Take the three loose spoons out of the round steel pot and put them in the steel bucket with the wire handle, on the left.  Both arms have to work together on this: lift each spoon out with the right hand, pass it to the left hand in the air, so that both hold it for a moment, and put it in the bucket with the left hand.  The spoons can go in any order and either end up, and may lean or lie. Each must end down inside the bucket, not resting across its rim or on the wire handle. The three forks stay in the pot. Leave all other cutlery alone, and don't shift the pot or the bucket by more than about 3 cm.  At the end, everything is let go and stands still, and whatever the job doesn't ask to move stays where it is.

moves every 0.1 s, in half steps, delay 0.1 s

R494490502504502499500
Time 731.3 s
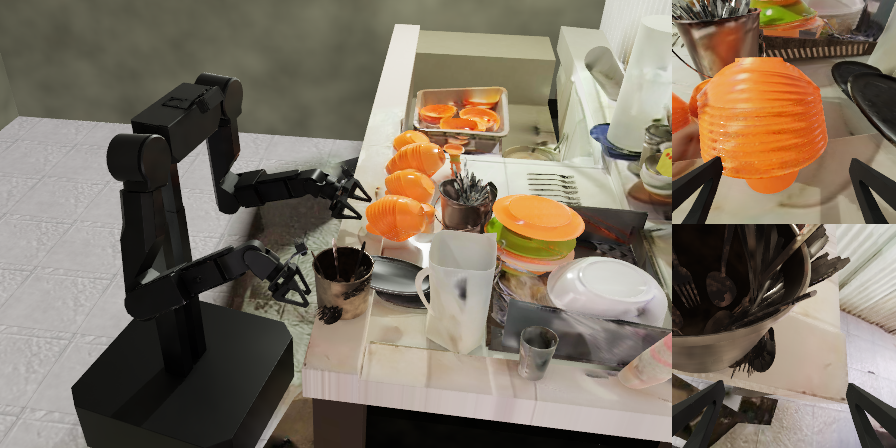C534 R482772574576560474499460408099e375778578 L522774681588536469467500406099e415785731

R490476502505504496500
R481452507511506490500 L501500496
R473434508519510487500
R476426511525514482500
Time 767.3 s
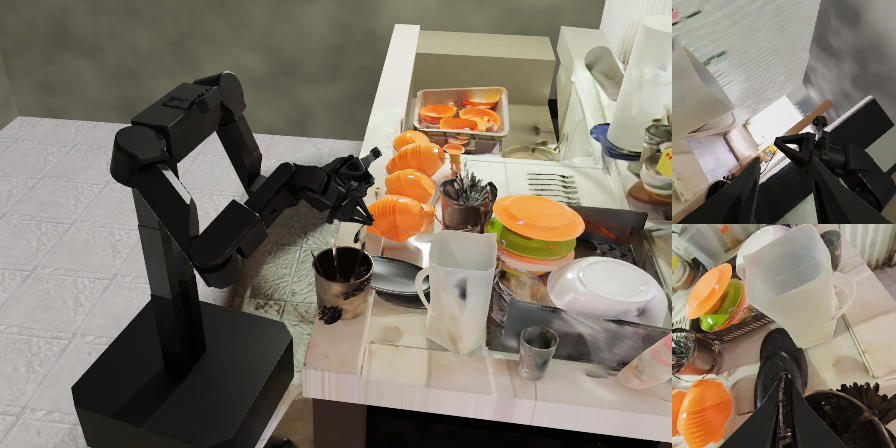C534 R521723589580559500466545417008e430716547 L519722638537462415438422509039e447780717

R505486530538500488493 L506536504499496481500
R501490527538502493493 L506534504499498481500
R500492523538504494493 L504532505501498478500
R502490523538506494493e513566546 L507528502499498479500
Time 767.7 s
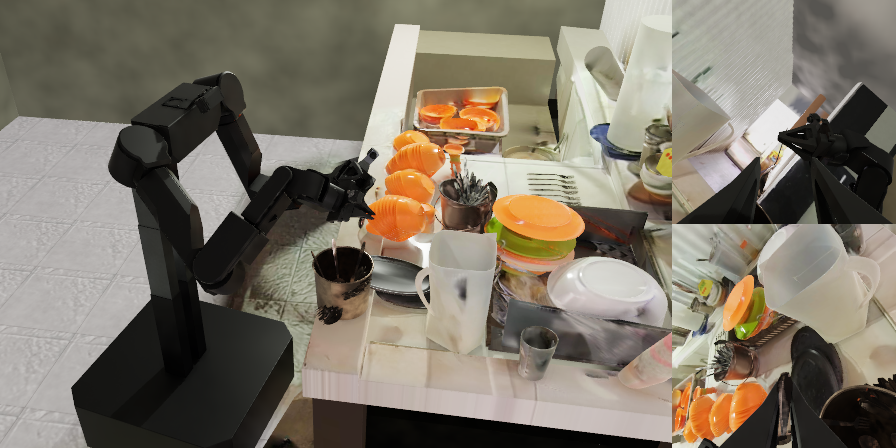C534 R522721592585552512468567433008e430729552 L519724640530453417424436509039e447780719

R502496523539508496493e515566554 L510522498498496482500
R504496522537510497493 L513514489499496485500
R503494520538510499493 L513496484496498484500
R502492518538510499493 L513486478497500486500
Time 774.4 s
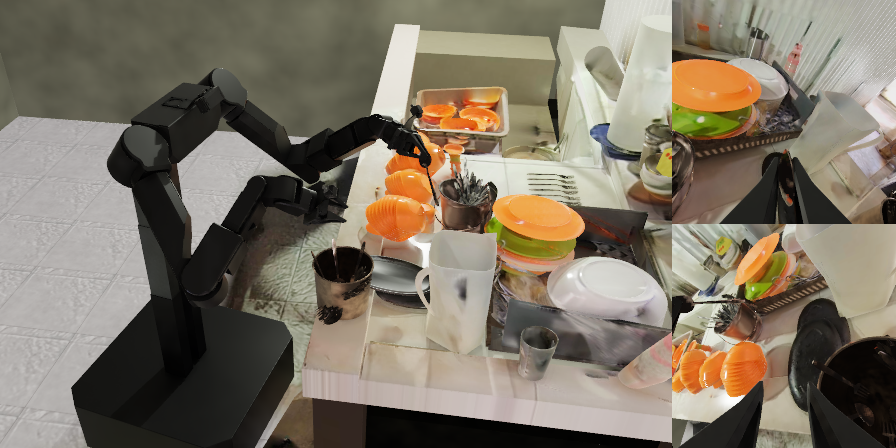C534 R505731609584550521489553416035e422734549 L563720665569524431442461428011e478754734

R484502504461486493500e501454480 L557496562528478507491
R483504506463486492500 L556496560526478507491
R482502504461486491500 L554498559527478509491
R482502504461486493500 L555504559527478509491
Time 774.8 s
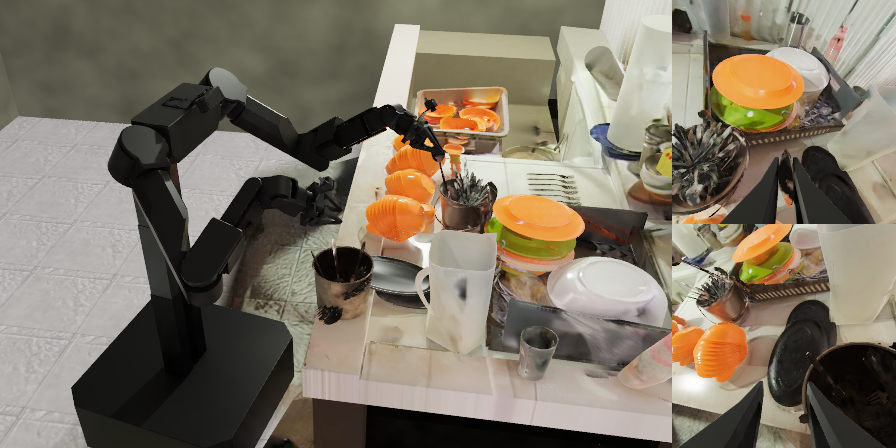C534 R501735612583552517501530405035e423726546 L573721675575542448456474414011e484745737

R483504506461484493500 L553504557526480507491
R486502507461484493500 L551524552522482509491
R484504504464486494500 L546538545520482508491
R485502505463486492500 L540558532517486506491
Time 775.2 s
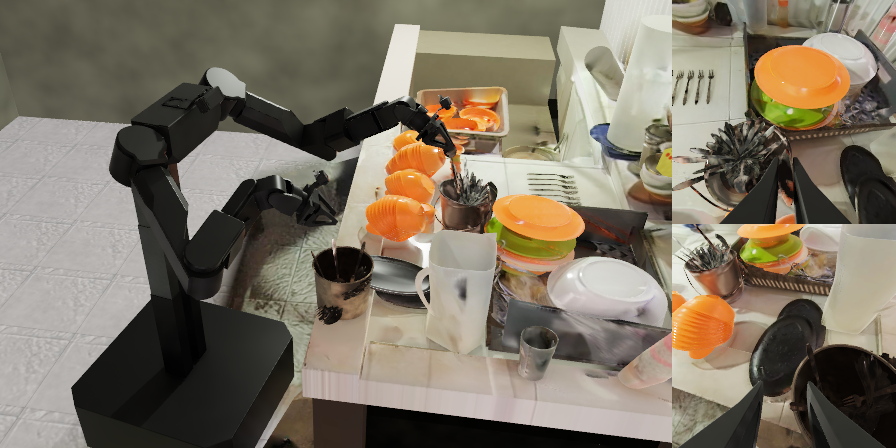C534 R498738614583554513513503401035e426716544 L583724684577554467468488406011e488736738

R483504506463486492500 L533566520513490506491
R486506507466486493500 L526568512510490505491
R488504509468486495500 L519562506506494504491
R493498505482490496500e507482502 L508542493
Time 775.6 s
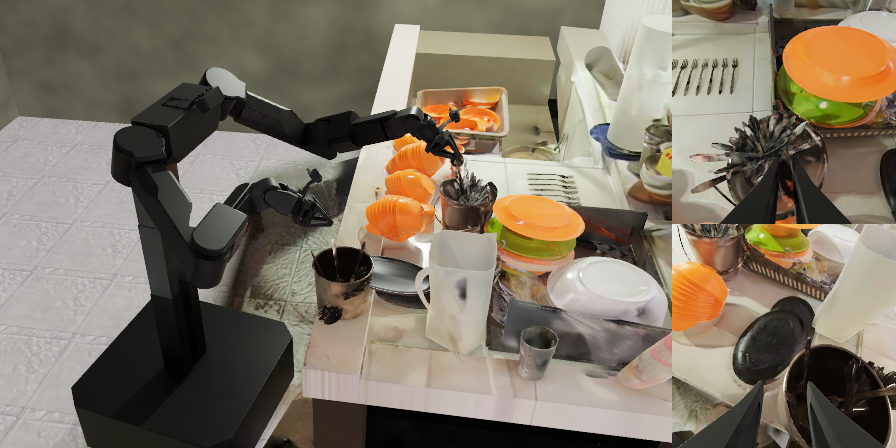C534 R495741615584554507522478405035e430708545 L590736689578559478476496403011e489735737

R500496506488492496500e503496501 L504538494501498502491
R503500503489494493500 L508536497503498501491
R503502501492496495500 L502542495
R506510498 L501542496503498503491
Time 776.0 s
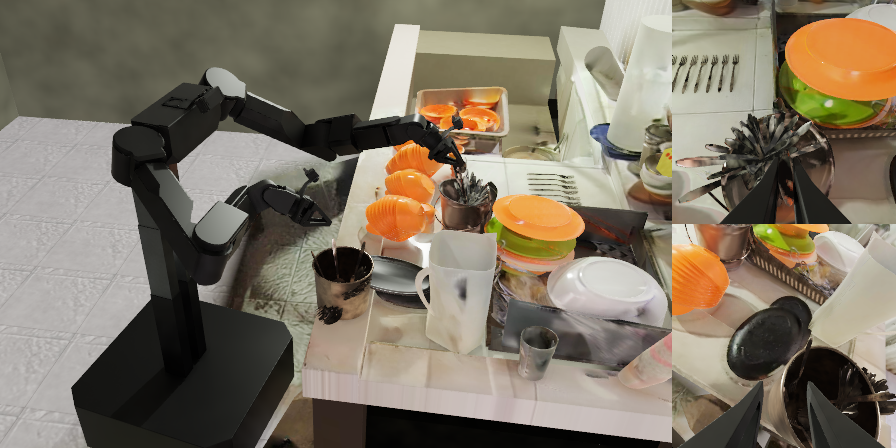C534 R494742616584554506527468409035e431706546 L592741689578559480477497403011e490736735

R512506498 L501534497
R512508493 L501534496
R507510495 L499530496
R507512495 L499528496501498504491
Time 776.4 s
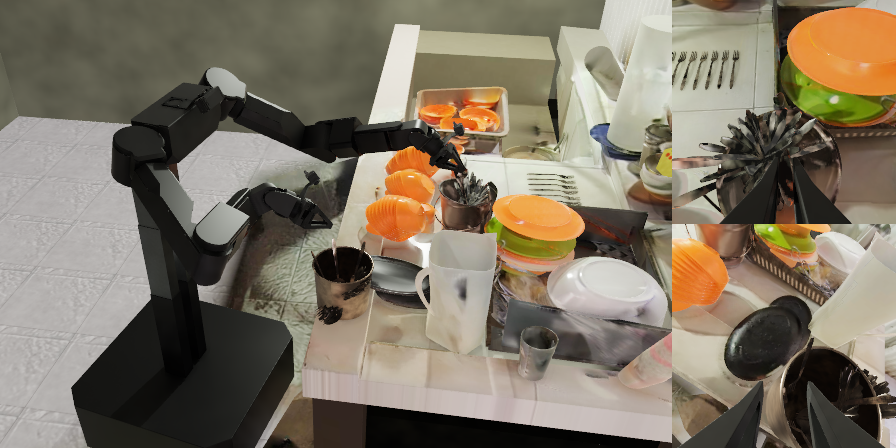C534 R495744616585553506527467410035e431706546 L593745689578560482478499402011e490736734

R509512495 L498526494
R510514492 L500524494
R508512493 L501520496
R506510493 L499520498
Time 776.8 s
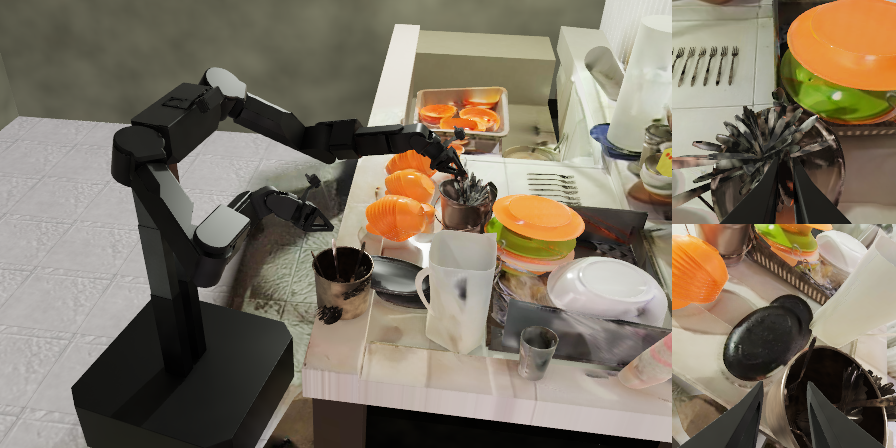C534 R496746616585553506528466410035e431707546 L593748688578561483479499402011e490737733

R504506494 L497514497
R502504495 L496512495
R502502495 L496510495
R502502495 L496512495
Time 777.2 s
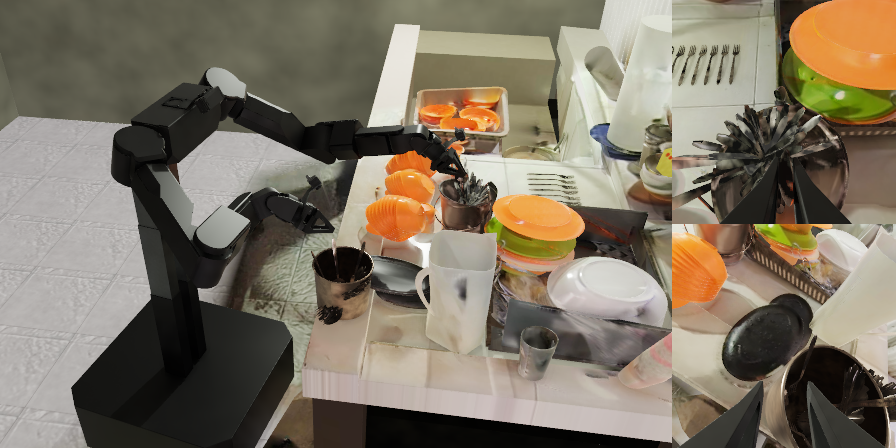C534 R496747616585553506527466410035e431708546 L594749689578561483479499402010e490737733

R502502495 L496510495
L497510497
L497504499
hold
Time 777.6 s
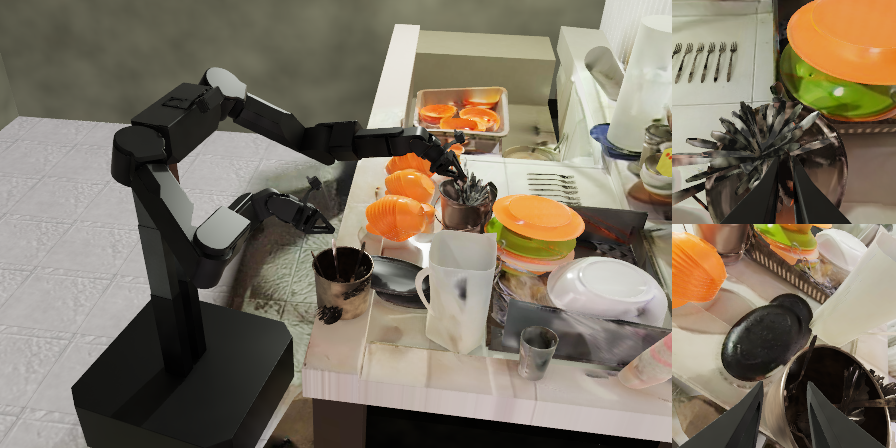C534 R496747616585553506527466410035e431708546 L593750688577561483479499402010e489737732

hold
hold
R504508499498498501500 L508512499
R509518497499494503500 L516524496
R512526491499494503500 L520538497
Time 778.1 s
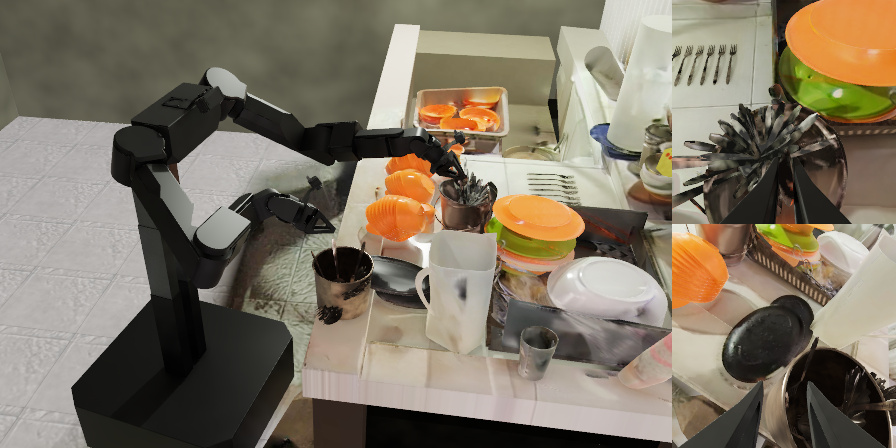C534 R497748617585552508530466411035e431709546 L594751687578560482478500402010e489738732

R513528483499498503500 L522540501
R514522480499500503495 L522530503
R513518483499500503495 L520520501
R510514486501502502494 L515512499
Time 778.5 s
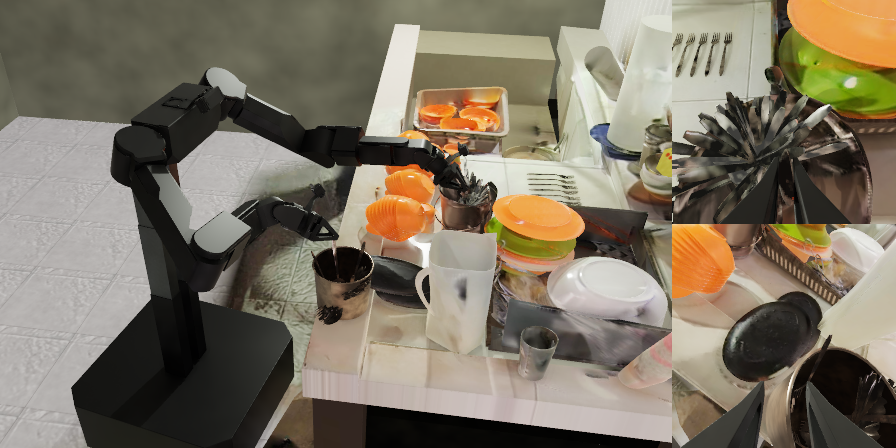C534 R499753616583554512535466413032e429710545 L597761687577561483479499402010e490738729

R508512486 L512510498
R505508490501502502495 L508504499
R504504492 L508496499
R502498493500502500474 L506496500502500499525
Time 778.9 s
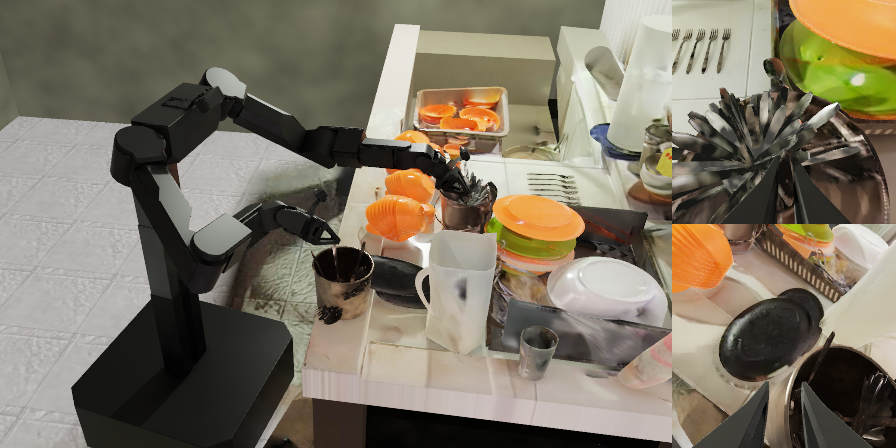C534 R500756615583555512535466413025e429711545 L598764687577561483479499402010e491737727

R502498493500502500476 L504494499502500499525
R500498494500502500491 L504494499502500499520
L504492499
L504492499
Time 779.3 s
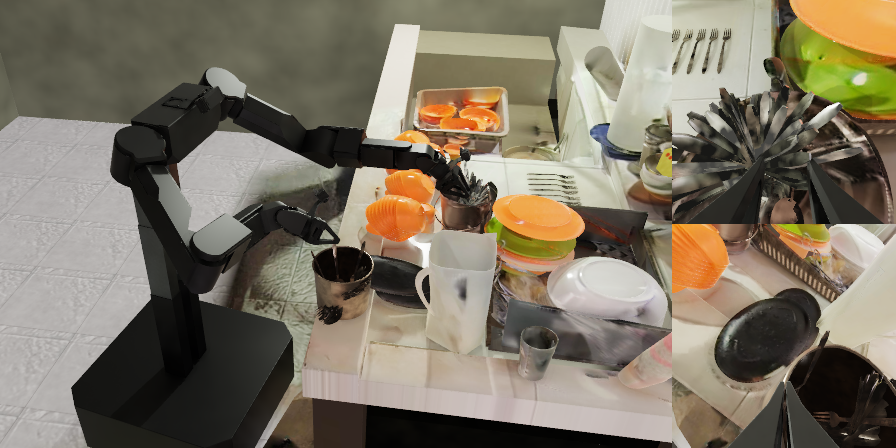C534 R500756614583554511534466412002e429711545 L599764687577562483479500402033e491737727

L504490499
L502492499
R500490500 L496484499498500501507
R500480500502500499499 L492474501496500501507
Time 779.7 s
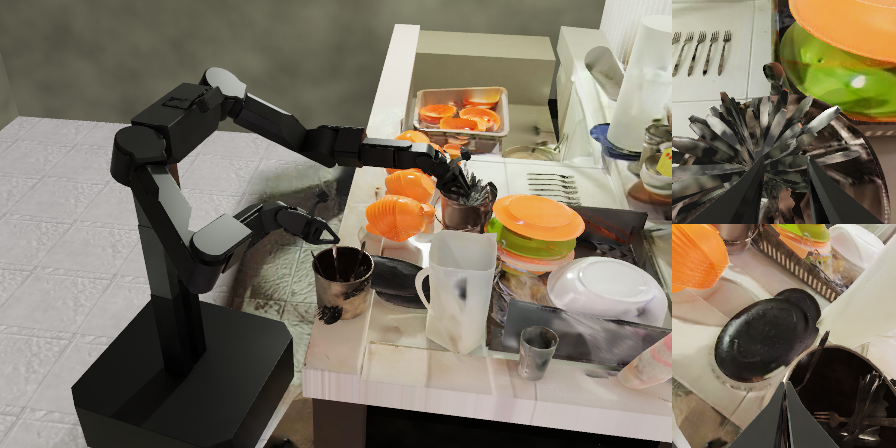C534 R500756614583554511534466412002e429711545 L599764687577562483479500402034e491737727

R502456499506500498499 L484442504491502499505
R502440499506500500499 L476422509487502500500
R512406493509500497499 L469402515484502497500
R521382488512502491499e478464480 L464404519482504498500
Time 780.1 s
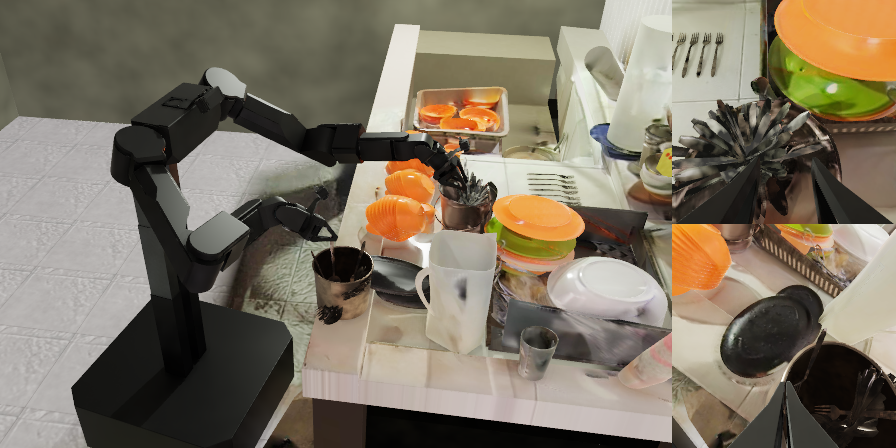C534 R499752614581558512535471411001e427709543 L595753684574563478477494403040e491737729

R525384476511504490499e473472480 L465430509480510497500
R523404477512504493499 L471450502481512494500
R521418477509504495499 L474474505486510497500
R525412476511504494499 L475484503484514497500
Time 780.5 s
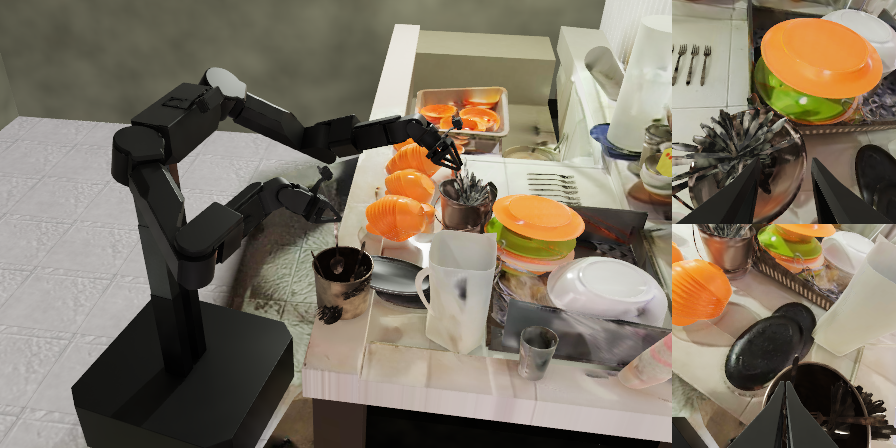C534 R502735612581556517534478408001e423704540 L589739683573559465470482406040e489738734

R528414471513506495499 L473486497480520497500
R526422467510508492499 L479490506482514496500
R525428470512508493499 L476492504480514497500
R524436472520506497499 L470488494475522496500
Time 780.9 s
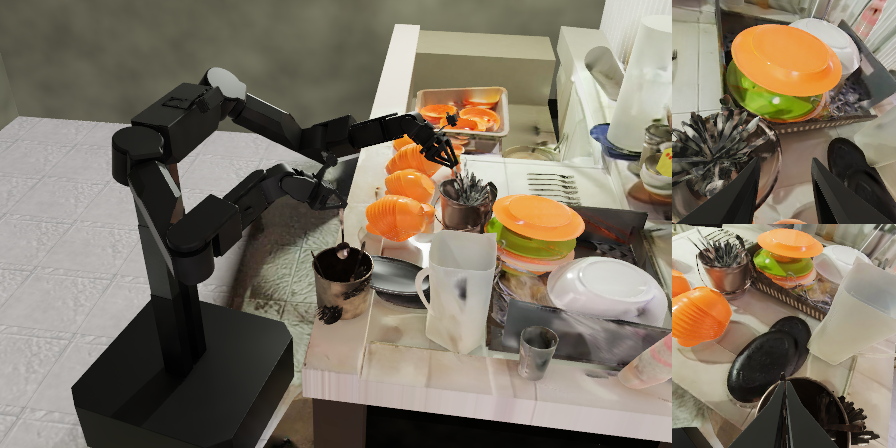C534 R505723608581555520532487406001e421700538 L584736680568551448457470415040e486741737

R526442471526508495499e487516494 L468486495475524494500
R523456470528512496499e488526496 L472486500475522494500
R517486481532510501499 L472490500475522494500
R514508486531510504499 L473492497473522497500e485524499
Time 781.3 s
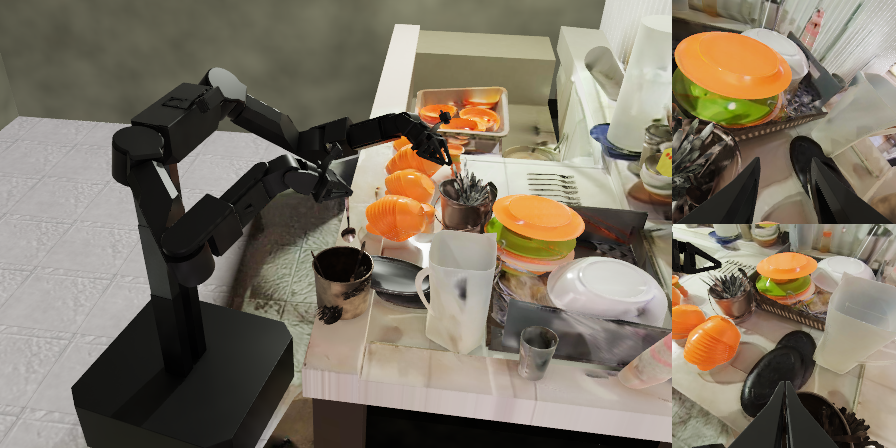C534 R508713605583549526528504404001e418702537 L577730674557536426439458433040e484744738

R516502486535510502499 L474500499474522499500e485522495
R515498488534508500499 L474500493470522500500
R514498486532510501499 L472504481473524501500
R515500488533510503499 L472504481473524501500
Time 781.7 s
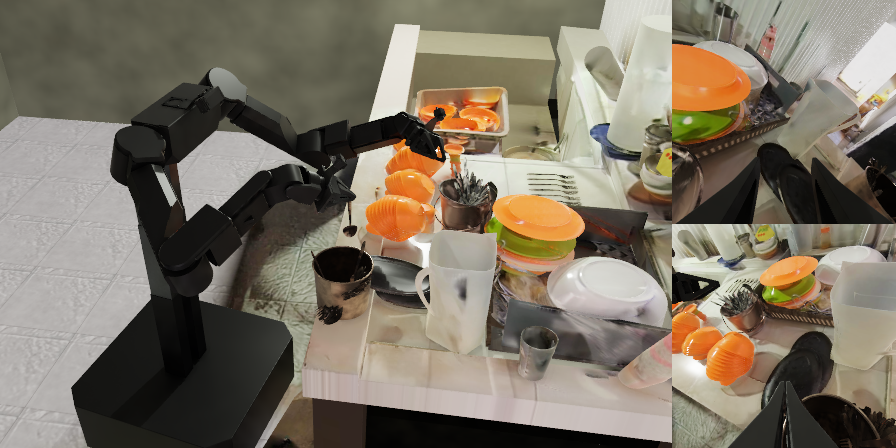C534 R510715603583545533522527406001e416710537 L571726671543517411426450455040e482746737

R516498492534508500499 L474502486473524501500
R518500496534508500499e499556515 L474500486473522501500
R515502495535508502499 L473498480477516506500
R516500496537506501499 L468494476478514510500
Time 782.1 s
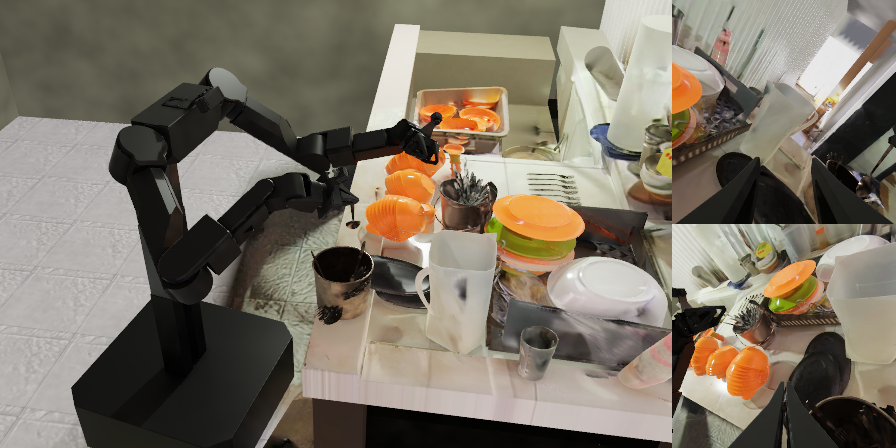C534 R512715600585538537516548414001e414719538 L564723666526499403420444479040e482749733

R516498492534508500499 L455494470481508518500
R516500490534510500499 L447498466486500524500
R515502495535508502499 L430490460486498526500
R514502497535506502499 L427478457488496530500
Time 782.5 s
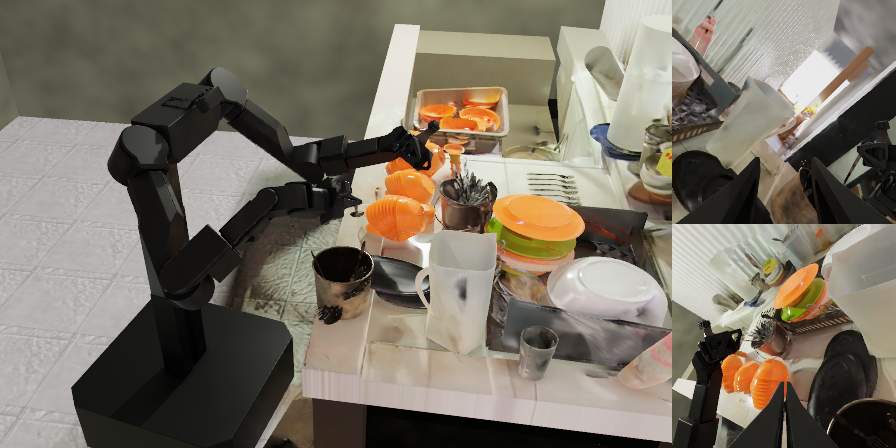C534 R514716599586529541512568427001e413728541 L558724659525493403431429488040e478755729

R516500492535508502499 L425470457489494528500
R516502492537508501499 L425470459488494526500
R514502493537508501499 L425474459489494528500
R514504493535508502499 L426478461489494529500
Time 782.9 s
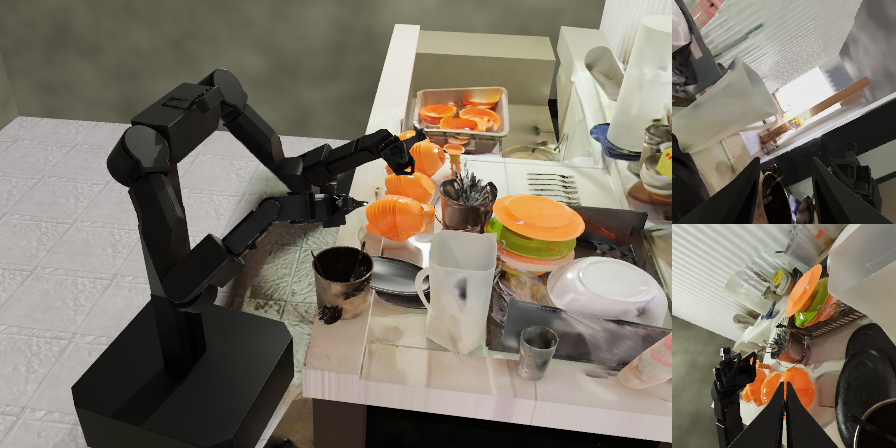C534 R516716598588520543508583445001e413737545 L546721649532493405453412491040e470764723

R514502493535508502499 L426478461489494529500
R514502493535508502499e508556546 L428478460489494528500
R511504496522504501499e509542535 L451482477492498514500
R512504498522504501499 L459488481494498513500
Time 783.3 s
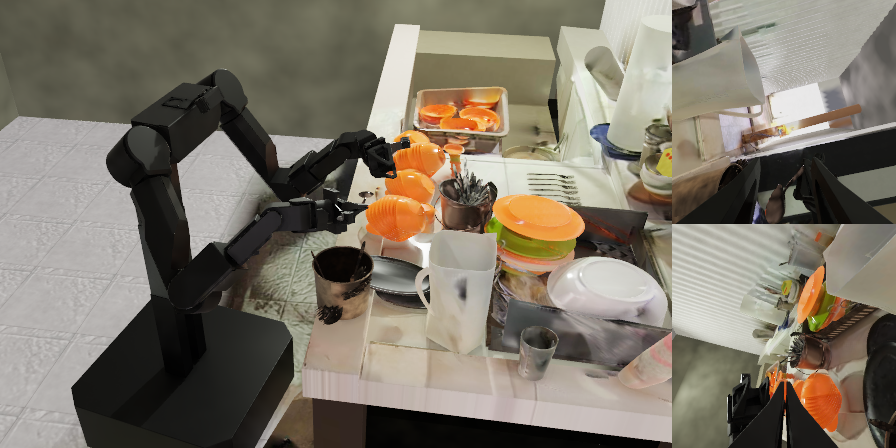C534 R518717597590512543504593465001e413746551 L535718641538495408475403495040e465769713

R511500490524508502499 L463498481497494520500
R510498492523506500499 L461492480494498513500
R508504499522504501499e511540543 L460490478495500508500
R509504497522504503499e513540548 L475502490498496513500
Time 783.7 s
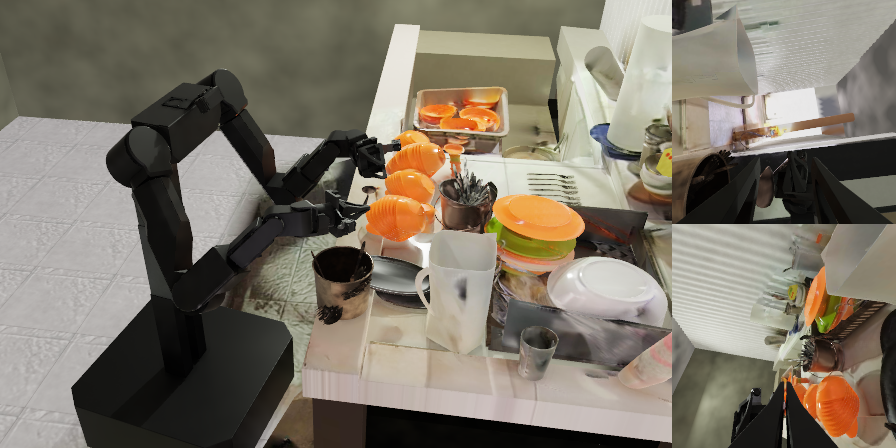C534 R519717595591507541503597477001e414752556 L529716637541497409487401498040e463770706

R512500498522504501499 L473500491498498511500
R509502497513504502499 L478496491496500506500
R507504491513506502499 L481496494497500503500
R507504495515504501499e509526535 L483502495498498507500
